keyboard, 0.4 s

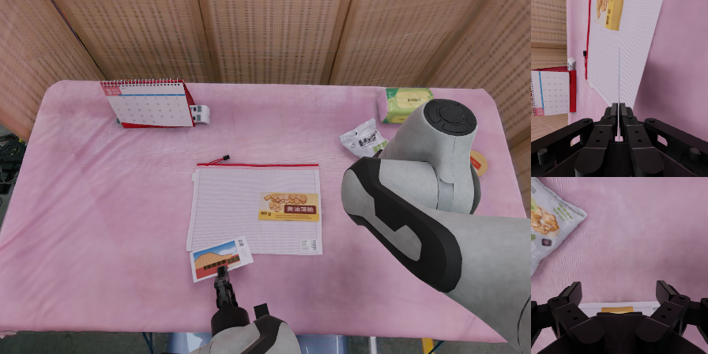R 249 707 238, 0 100 -1, -4 -1 -100, 85. L -91 766 69, -22 55 80, 16 83 -53, 3. Camera 850, 0 93 37, 100 0 0

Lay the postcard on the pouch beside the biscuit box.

R> d42 r16 s3 L> a14 r8 w35 k5 e1 x3
